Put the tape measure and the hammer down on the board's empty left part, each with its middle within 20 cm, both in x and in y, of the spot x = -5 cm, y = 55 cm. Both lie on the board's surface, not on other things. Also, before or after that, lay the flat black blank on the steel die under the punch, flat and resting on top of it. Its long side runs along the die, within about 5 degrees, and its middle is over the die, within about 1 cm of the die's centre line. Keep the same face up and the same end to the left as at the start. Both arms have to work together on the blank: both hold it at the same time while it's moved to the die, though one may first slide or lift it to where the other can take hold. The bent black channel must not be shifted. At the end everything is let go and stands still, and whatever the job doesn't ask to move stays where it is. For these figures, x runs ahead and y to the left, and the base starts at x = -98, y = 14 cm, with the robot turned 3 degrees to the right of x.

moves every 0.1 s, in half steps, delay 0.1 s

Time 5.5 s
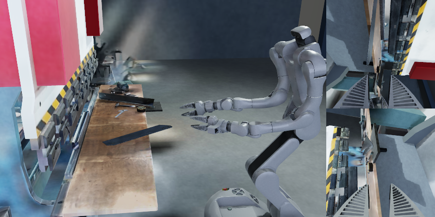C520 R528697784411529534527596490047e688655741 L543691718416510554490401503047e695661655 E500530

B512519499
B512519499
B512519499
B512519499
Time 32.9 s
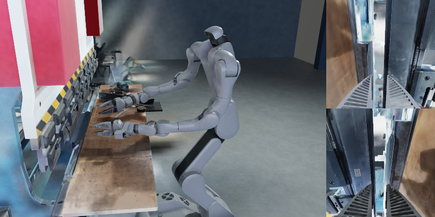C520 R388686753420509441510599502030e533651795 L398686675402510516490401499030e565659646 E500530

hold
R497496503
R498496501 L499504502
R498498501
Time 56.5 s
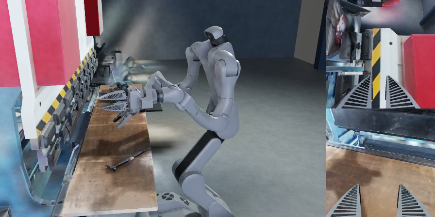C520 R426688699432567471461499592086e538660769 L434609571407500462500400500030e578658631 E500530

R496504572500506500500
R499504546
R502502544499502498500
R499500560498504499500
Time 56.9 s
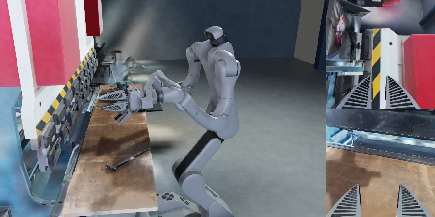C520 R425688710431567474464499593086e540659775 L434609571407500462500400500030e578658632 E500530

R499502575
R501504546e506488550
R503502547501502498500
R501500561
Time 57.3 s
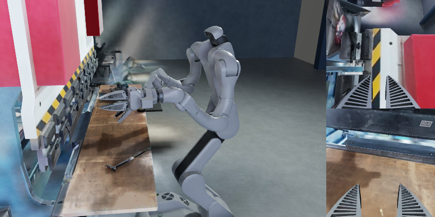C520 R424688721430567475466499594086e543657784 L434609571407500462500400500030e578658632 E500530

R502502571500504500500e518474572
R506504543e514476560
R507502548
R507498560
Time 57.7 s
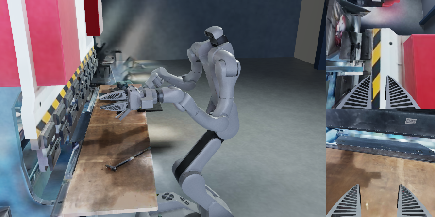C520 R424688734429567477468499595086e547653796 L434609571407500462500400500030e578658632 E500530

R512504572501502498500
R509506546
R511504547e527472543
R511498562e537464552
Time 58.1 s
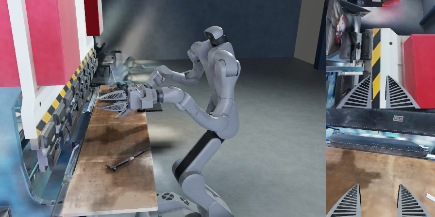C520 R426688744430567477469499595086e551649803 L434609571407500462500400500030e578658632 E500530

R519504570500500500500
R516506544
R520506545
R520498560500502500500
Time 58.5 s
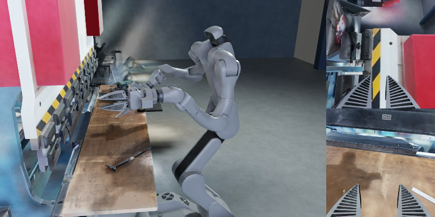C520 R428688757429567477469500595086e560643811 L434609571407500462500400500030e578658632 E500530

R525504570
R521506544
R522506544
R525500557
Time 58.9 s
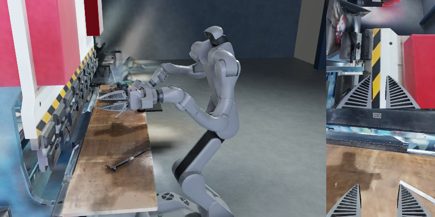C520 R432688766429567478470499595086e567638814 L434609571407500462500400500030e578658632 E500530

R532504568
R525508543
R526508545
R531500559
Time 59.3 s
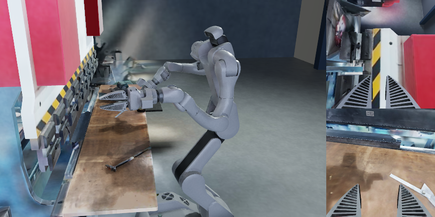C520 R437688776429567478469499595086e576633817 L434609571407500462500400500030e578658632 E500530

R540504570
R529506544e537484496
R529504544e533486495
R531498557
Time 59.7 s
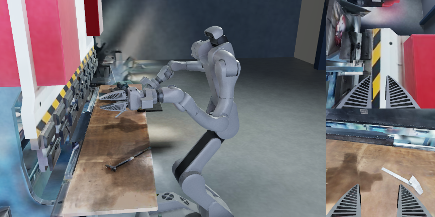C520 R442688787429567478469499595086e584628817 L434609571407500462500400500030e578658632 E500530

R538502568
R526504545
R526502545
R531498557
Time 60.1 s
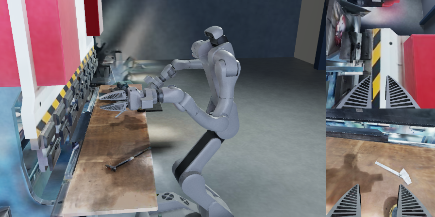C520 R449688797429567477469500595086e592623817 L434609571407500462500400500030e578658632 E500530

R537502567
R526502547
R518510537
R516516532
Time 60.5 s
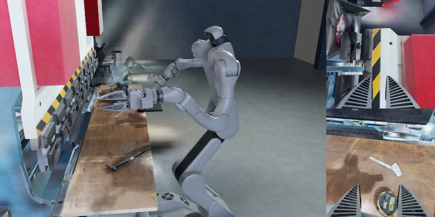C520 R454689806429567478470500595086e597619816 L434609571407500462500400500030e578658632 E500530

R516518532
R512514522
R508514515
R506514508
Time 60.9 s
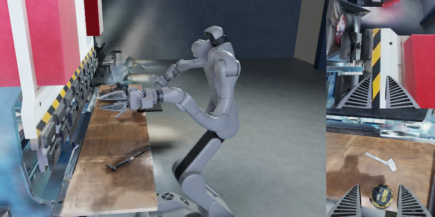C520 R457692811429567478470499595086e599618815 L434609571407500462500400500030e578658632 E500530

R502514507
R502510507
R501508504
R499508502
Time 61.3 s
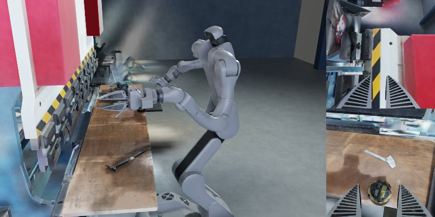C520 R458695812429567478470499595086e599618815 L434609571407500462500400500030e578658632 E500530

R499508504
R499506504
hold
hold
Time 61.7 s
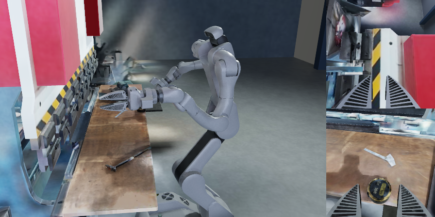C520 R458696813429567478470499595086e599619815 L434609571407500462500400500030e578658632 E500530

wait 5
R496506499
R494512498
R490518499
R485520500
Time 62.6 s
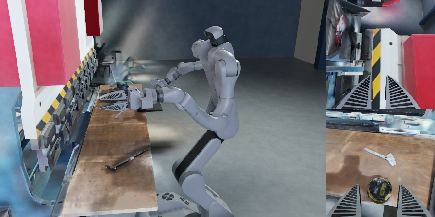C520 R458698813429567478470500595086e598620814 L434609571407500462500400500030e578658632 E500530

R484522499
R484522499
R484522499500502500500
R484522499
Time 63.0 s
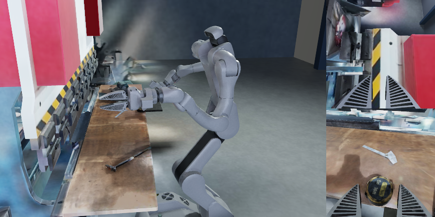C520 R455703812429567478470500595086e596623814 L434609571407500462500400500030e578658632 E500530

R490512499500500500464
R493502502500500500464
R498498501500500500481
R498498499500500500483
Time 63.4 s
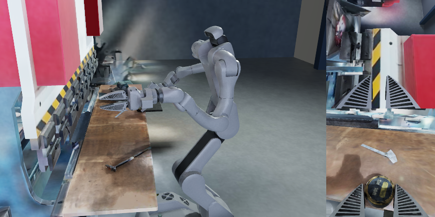C520 R454705812429567478471500596068e594624815 L434609571407500462500400500030e578658632 E500530

R500498500500500500483
R499498502500500500483
R500472500
R498446499
R494420484
R491408472
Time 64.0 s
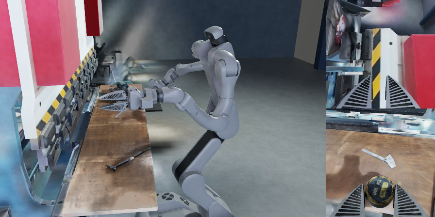C520 R453698812429567478471500596068e595622815 L434609571407500462500400500030e578658632 E500530

R497444476
R503486488e501506496
Re500508494
hold
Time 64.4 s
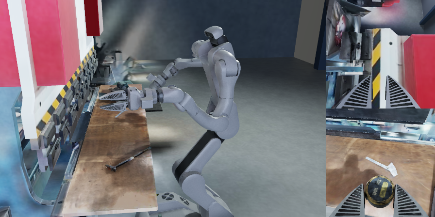C520 R452689809429567478471500596068e595620817 L434609571407500462500400500030e578658632 E500530

hold
hold
R484498477
R472498452
R466500430
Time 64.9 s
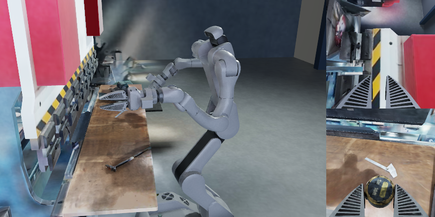C520 R450688807429567479471499596068e593622816 L434609571407500462500400500030e578658632 E500530

R463498427
R461498426
R475496451
R475496451
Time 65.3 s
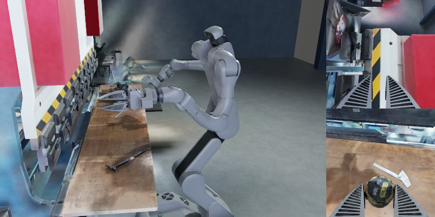C520 R444689795429567479471499596068e586628816 L434609571407500462500400500030e578658632 E500530

R470500439
R464496425
R474494453
R477494451e465532484
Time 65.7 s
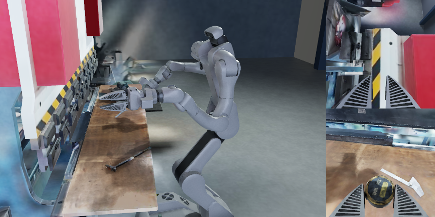C520 R439689785429567479471499596068e579634815 L434609571407500462500400500030e578658632 E500530

R474500438e456540479
R468494424
R475492451
R479492450
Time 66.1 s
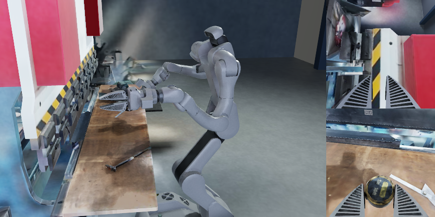C520 R434689774429567479471500596068e571640812 L434609571407500462500400500030e578658632 E500530

R479498436
R475496422
R479492452
R481492451499496502490e466508496
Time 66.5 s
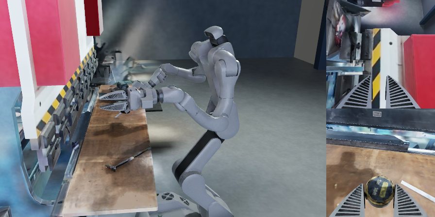C520 R429689762429567479471499596068e562646807 L434609571407500462500400500030e578658632 E500530

R484498435e459510492
R480496425
R483492453
R487494452
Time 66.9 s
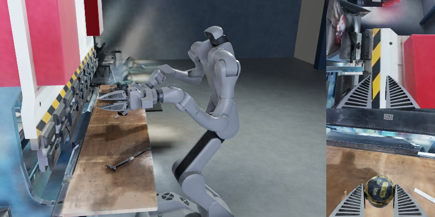C520 R427688751429567478469499595068e555648804 L434609571407500462500400500030e578658632 E500530

R490502435498498499490e460510486
R488498421e453510482
R486492456
R489492453499498502490
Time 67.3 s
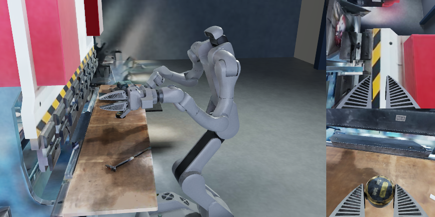C520 R426689740430567477469499595067e549651800 L434609571407500462500400500030e578658632 E500530

R494500436
R496498422498496499490
R494494450e471508477
R498496449
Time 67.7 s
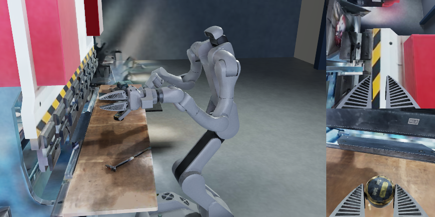C520 R424688728430567476467499594067e543654793 L434609571407500462500400500030e578658632 E500530

R502500436500498500490
R503498420498494499490
R498496449
R502496451
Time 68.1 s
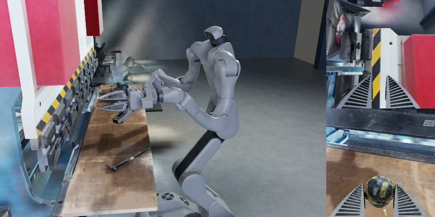C520 R425688716430567474465499594067e539656787 L434609571407500462500400500030e578658632 E500530

R510502436501496498490
R510500424498492499490
R504498451
R506498452500496500490
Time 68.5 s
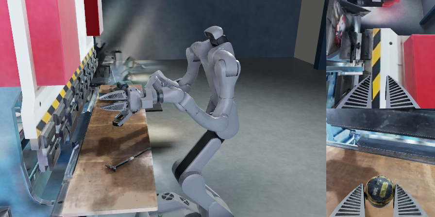C520 R427689705431567472462500592067e537658780 L434609571407500462500400500030e578658632 E500530

R512500439500494500490e496510451
R516500425500492500490
R513502450
R514500452500494500490
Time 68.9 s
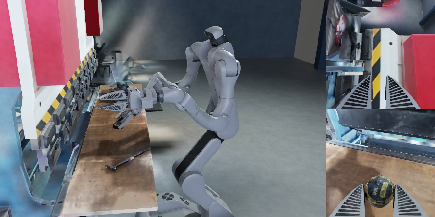C520 R429689694433567469458500591067e536659773 L434609571407500462500400500030e578658632 E500530

R519502441500492500490
R523502428500490500490
R512500458e507504462
R515500456500494500490e511504462
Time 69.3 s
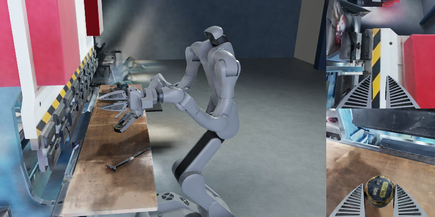C520 R433689683434567466454499589067e535660767 L434609571407500462500400500030e578658632 E500530

R528504439499490498490
R537506425499486498490
R519502456500492500490
R519502458500492500490e511500470
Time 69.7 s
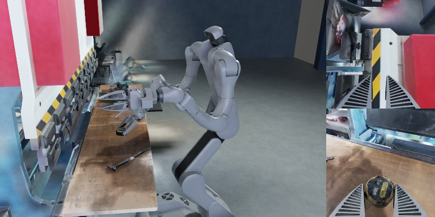C520 R438690672437567462448500585067e536660761 L434609571407500462500400500030e578658632 E500530

R529502444500490500490e515500465
R545506426500486500490
R526504453500490500490
R521500458500492500490
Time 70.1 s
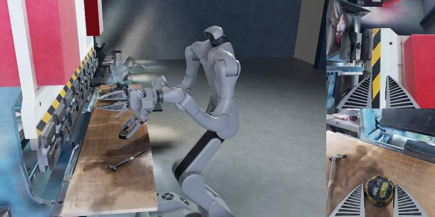C520 R443690662439567458442499582067e538660756 L434609571407500462500400500030e578658632 E500530

R531502444500490500490e507498471
R539502432500486500490e510496465
R526502455500490500490
R526502455500490500490
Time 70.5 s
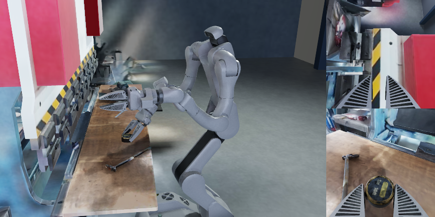C520 R449690652442567453437499578067e538659752 L434609571407500462500400500030e578658632 E500530

R533504445500488500490
R539502432498486499490
R521500458500492500490
R521500458500492500490e503494474
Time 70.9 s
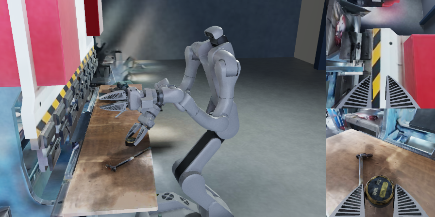C520 R455691641447567449431500572067e537659748 L434609571407500462500400500030e578658632 E500530

R529502444500490500490e503494470
R544504429499486498490
R524500455500492500490
R521498456500492500490
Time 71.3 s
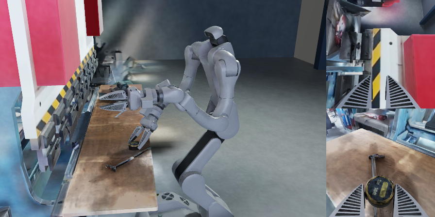C520 R461692632450567445426500567067e537657744 L434609571407500462500400500030e578658632 E500530

R531502443500488500490
R537502432500486500490
R521498458499492502490
R518508459498492501490
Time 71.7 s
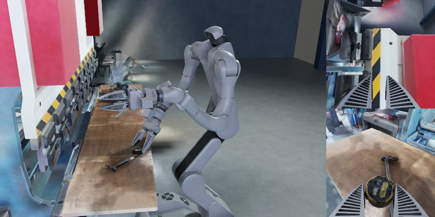C520 R467692621455568442421500561067e535656740 L434609571407500462500400500030e578658632 E500530

R522520454500492500490
R519524458500492500490
R510510472
R504518487
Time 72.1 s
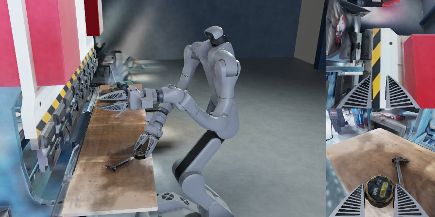C520 R471696614458567439418500557067e533655738 L434609571407500462500400500030e578658632 E500530

R500526492
R502528494
R499522496
R501520496
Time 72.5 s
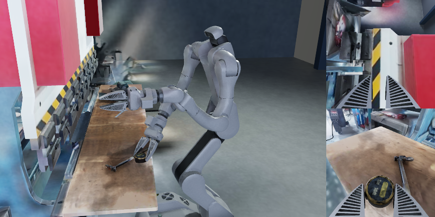C520 R471700613458567439418500557067e533655739 L434609571407500462500400500030e578658632 E500530

R501512498
R500510500
R500512500
R500514500
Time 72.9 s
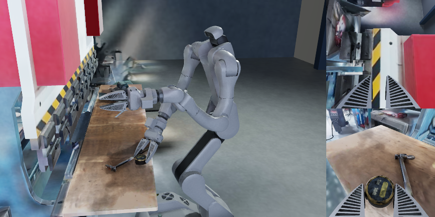C520 R471702612458567439418500557067e533655739 L434609571407500462500400500030e578658632 E500530

R501512498
R501512498
R502508501
R500504500
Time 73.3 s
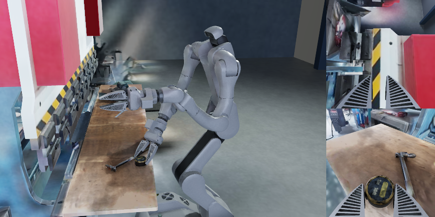C520 R471704612458567439418500557067e533655740 L434609571407500462500400500030e578658632 E500530

R502502499502500501517
R502502499500500500517
R502502499500500500515
hold
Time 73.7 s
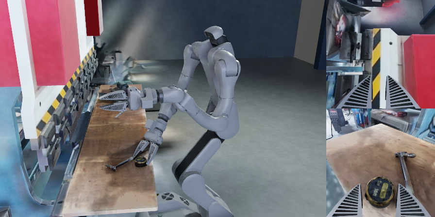C520 R471704612457567439418500558081e533655740 L434609571407500462500400500030e578658632 E500530

hold
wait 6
R506478508
R512454516
R520426525
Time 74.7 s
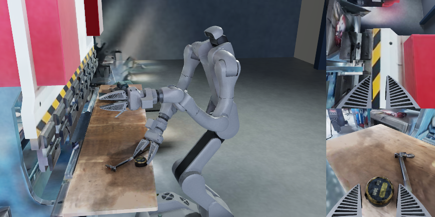C520 R471702613457567440418499558082e534656740 L434609571407500462500400500030e578658632 E500530

R527412529
R522442517
R514480502
R504500499
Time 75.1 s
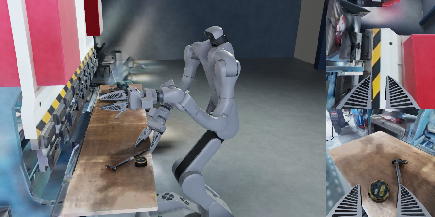C520 R474689618457567440418499558082e537656738 L434609571407500462500400500030e578658632 E500530

hold
hold
hold
hold
hold
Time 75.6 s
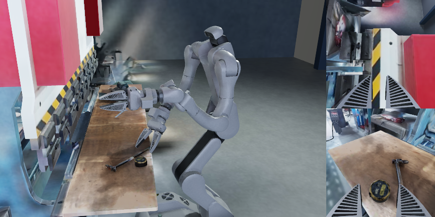C520 R475689618457567440418500558082e537656738 L434609571407500462500400500030e578658632 E500530

hold
hold
hold
hold
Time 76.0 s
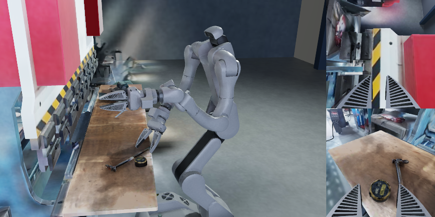C520 R475689618457567440418500558082e537656738 L434609571407500462500400500030e578658632 E500530

hold
hold
hold
hold
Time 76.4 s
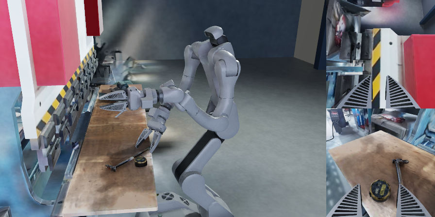C520 R475689618457567440418500558082e537656738 L434609571407500462500400500030e578658632 E500530

done
